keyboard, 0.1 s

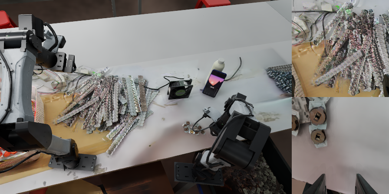R 359 795 357, -3 100 5, 80 -1 59, 34. L -319 519 501, 4 87 49, 100 0 -9, 98. Camera 842, 2 82 57, 100 -3 0

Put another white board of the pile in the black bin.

R> a7 w5 q2 x1
